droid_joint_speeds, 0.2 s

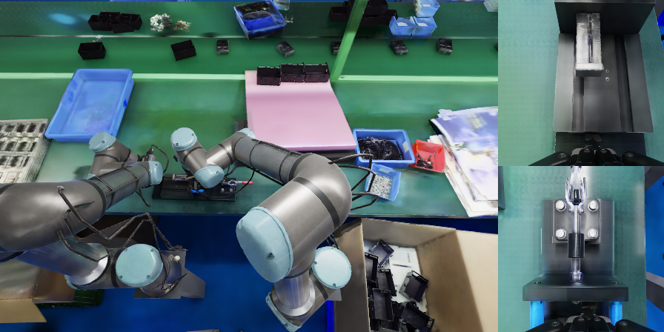R joints 129 -74 110 -126 -90 -50, 330 156 86, 0 0 -100, -100 1 0, 0. L joints 93 -87 139 -141 -109 -87, 358 341 43, 0 -33 -94, -100 1 0, 0. Camera -122 -46 1039, 49 1 -87, 1 -100 0

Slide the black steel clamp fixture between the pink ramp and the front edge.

[-0.02, -0.03, 0.01, 0.02, 0.00, -0.02, 1.00, -0.02, -0.03, 0.00, 0.02, -0.01, -0.02, 1.00]
